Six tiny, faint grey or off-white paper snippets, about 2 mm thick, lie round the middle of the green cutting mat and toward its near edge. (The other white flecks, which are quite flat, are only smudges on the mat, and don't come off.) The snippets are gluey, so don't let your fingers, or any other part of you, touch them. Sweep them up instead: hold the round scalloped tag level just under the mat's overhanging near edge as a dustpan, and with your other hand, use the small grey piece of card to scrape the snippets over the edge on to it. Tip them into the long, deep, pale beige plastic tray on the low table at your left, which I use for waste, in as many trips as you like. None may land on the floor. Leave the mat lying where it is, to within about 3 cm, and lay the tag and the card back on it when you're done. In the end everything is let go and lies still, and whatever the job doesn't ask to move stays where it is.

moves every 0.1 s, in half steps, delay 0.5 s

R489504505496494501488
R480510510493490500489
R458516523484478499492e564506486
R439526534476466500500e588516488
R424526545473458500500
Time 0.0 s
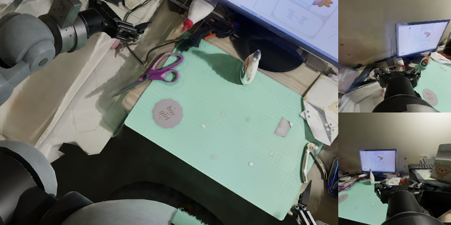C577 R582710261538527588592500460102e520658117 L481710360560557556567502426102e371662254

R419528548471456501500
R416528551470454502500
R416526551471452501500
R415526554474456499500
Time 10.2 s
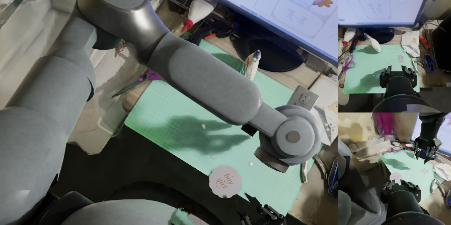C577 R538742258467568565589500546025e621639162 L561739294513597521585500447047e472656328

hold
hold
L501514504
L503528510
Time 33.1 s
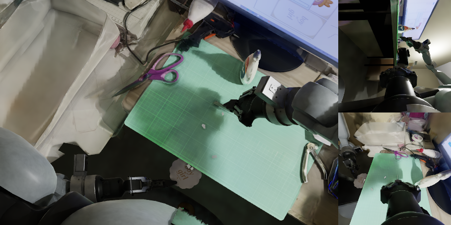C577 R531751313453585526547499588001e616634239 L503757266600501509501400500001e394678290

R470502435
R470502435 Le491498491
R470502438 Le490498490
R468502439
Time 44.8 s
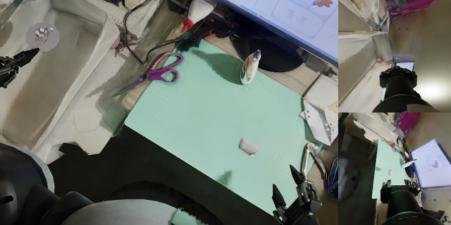C577 R559726268490565575546436561059e627610207 L420731343577516562514401508001e366631278

L496546505501508529499
L497532500507512530499
L496520495511516532499
L499512498512518531499
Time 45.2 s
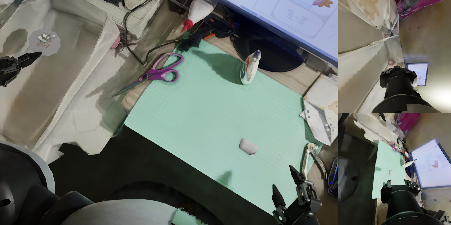C577 R559726268490565575546436561059e627610206 L417746347573536558534407515001e366632279

Re502504489 L502510496511516526499e514472537
Re502504489 L499508496508512519499e511482522
L500504497505508511499
L501500502504504505499
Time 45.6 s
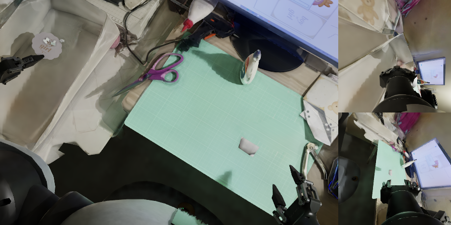C577 R559726268490565575546436561059e627610206 L416754348567550555556417506001e368629285

hold
hold
hold
hold
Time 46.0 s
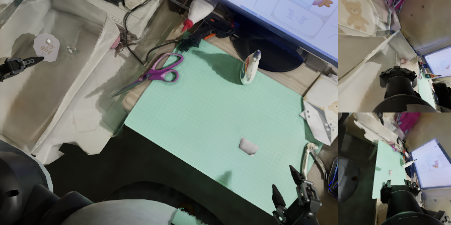C577 R559726268490565575546436561059e628610205 L416755347565556552567426495001e370624291

L500498500493498507499
L501496502485496513499
L508490504475492520499e460464403
L510482507470490524499e460472393
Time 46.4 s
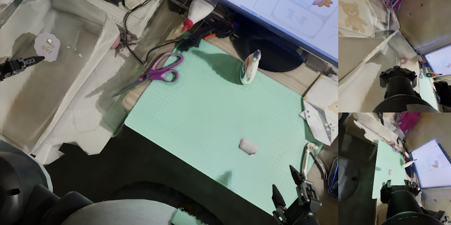C577 R559726268490565575546436561059e628610205 L416755347565556552568427495001e370623289

L520474510472492523499
L524478510472494523499
L519484506476494518499e492512469
L515486504481496514499e492524471
L509492506492496506499
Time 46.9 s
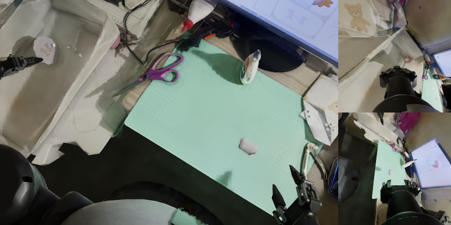C577 R559726268490565575546436561059e628610205 L414756347551574543579439511001e366618279

L509494506
hold
hold
hold
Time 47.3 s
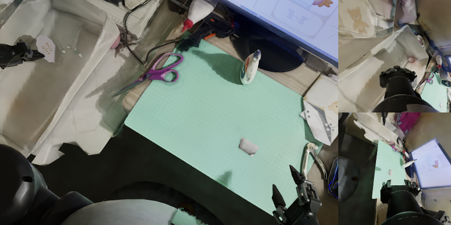C577 R559726268490565575546436561059e628610205 L416754347536589529586456525001e363617271

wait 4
L503486498502500496499
L505474494505500489499
L513446488511500477499e487522411
L516426481515500469499e488530381
L521412478518496463499
L525404477518498460499
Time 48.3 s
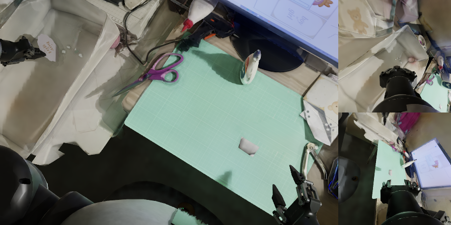C577 R559726268490565575546436561059e628610205 L417752348538588530585455525001e362619266

L535412477516500464499
L546426474513502471499
L583446472503506480499
L609468470493510487499
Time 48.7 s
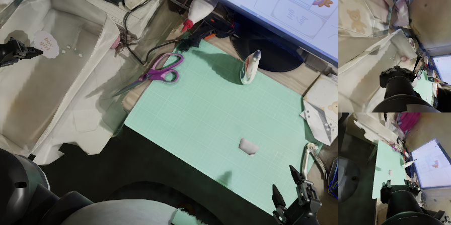C577 R559726268490565575546436561059e628610205 L420738344555574538573435520001e361622250

L637478471491514491499
L638488469489514495499
L645488465488514494499
L645488465489514495499e498528558
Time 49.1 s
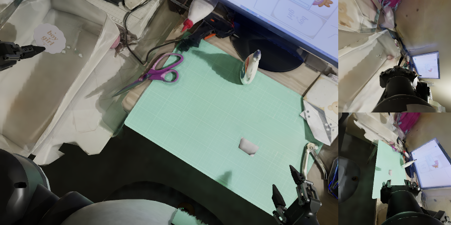C577 R559726268490565575546436561059e628610205 L430723339569558544558420515001e362622240

L640498458490516497499e500532569
L638504455492516496499
L630522448494514499499
L626532442497514500499
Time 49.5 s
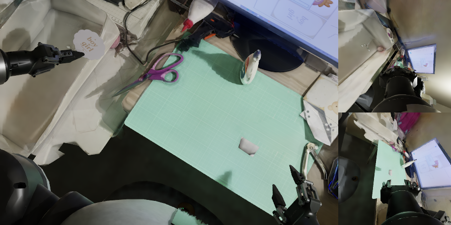C577 R559726268490565575546436561059e628610205 L457720334575557533555418516001e361624247

L622538434497516500499
L620540433498516501499
L616542436500516503499e722414801
L615554430502518506499e728474728
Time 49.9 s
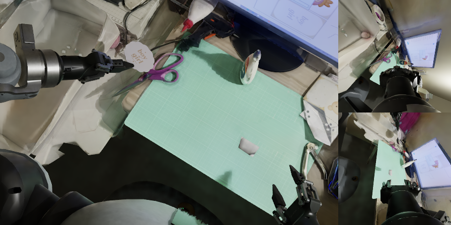C577 R559726268490565575546436561059e628610205 L484722326578558523556418515001e364627268

L614556425500518503499e680542634
L599548439498514501499
L559544472500506503499
L536538484e539544514
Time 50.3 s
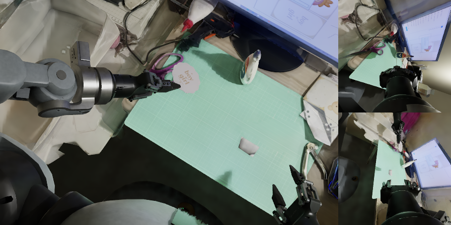C577 R559726268490565575546436561059e628610205 L509729316580557517556418512001e383624306

L512540496e517538503
L504536499
L501524502
L501516502
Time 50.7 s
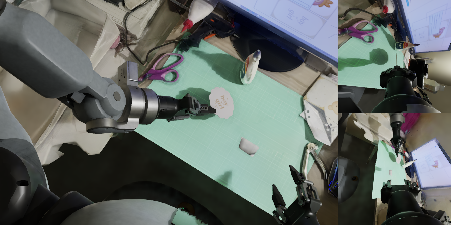C577 R559726268490565575546436561059e628610205 L529739304581559508558419506001e414626331

L503506500
hold
L502500499500500500539
L502500499500500500539
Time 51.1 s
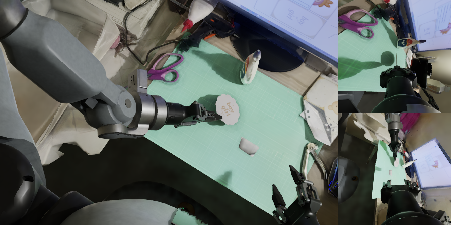C577 R559726268490565575546436561059e628610205 L530745304580559508559419507001e418632333

L502500499500502500530
L502500499500500500511
hold
hold
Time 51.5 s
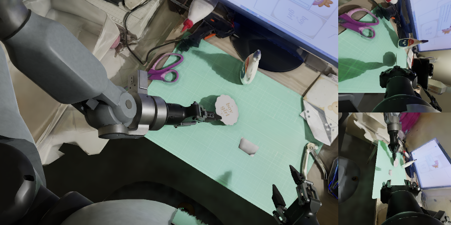C577 R559726268490565575546436561059e628610205 L530746304580559509559419506010e419633333

hold
hold
hold
hold
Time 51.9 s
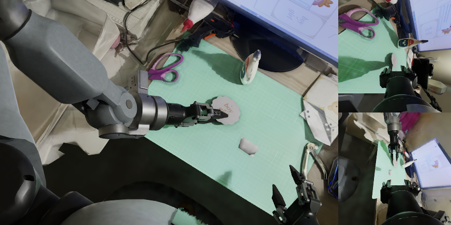C577 R559726268490565575546436561059e628610205 L530746304580559509559419506039e419633333

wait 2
L493502500
L487502499
L475504496
L466506495
L459494495
L459480495
L462448495499500498521
L461426494499502498521
L464414494500500500514
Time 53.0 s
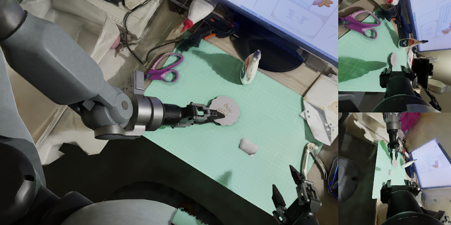C577 R559726268490565575546436561059e628610205 L526747304580559509559419506039e415632332

L465414493
L479432491
L488452494
L494476499
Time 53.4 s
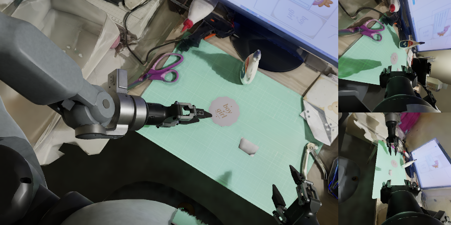C577 R559726268490565575546436561059e628610205 L517738303580559508559419506056e403625325

L500492500
hold
hold
hold
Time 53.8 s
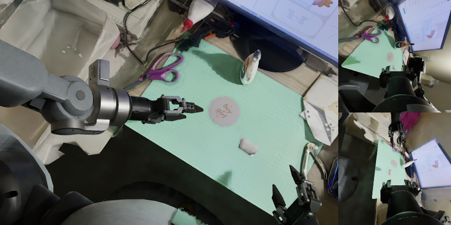C577 R559726268490565575546436561059e628610205 L511725302580560508559420506059e386619312

hold
hold
hold
hold
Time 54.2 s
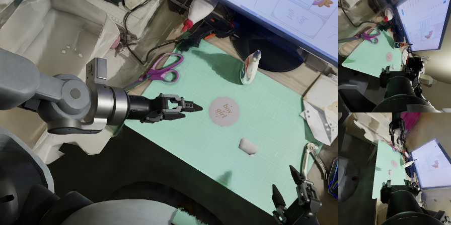C577 R559726268490565575546436561059e628610205 L511724302580559508559419507059e382619308

hold
hold
hold
hold
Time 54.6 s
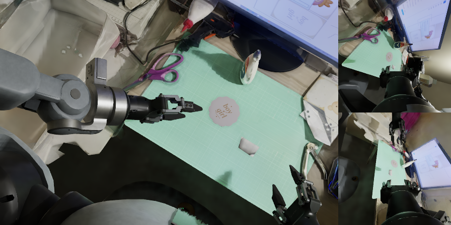C577 R559726268490565575546436561059e628610205 L511724302580559508559419506059e382619308

hold
hold
hold
hold
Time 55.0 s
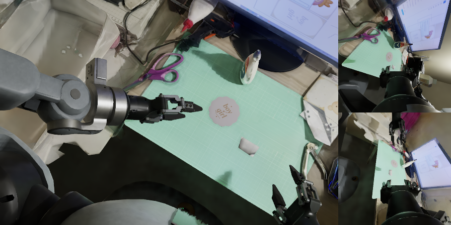C577 R559726268490565575546436561059e628610205 L511724302580559508559419506059e382619308

hold
hold
hold
hold
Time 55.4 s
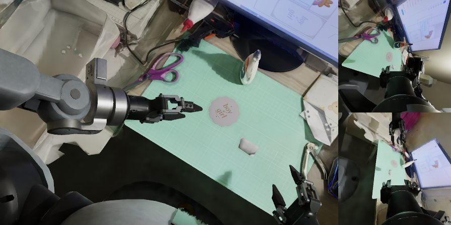C577 R559726268490565575546436561059e628610205 L511724302580559508559419506059e382619308

done
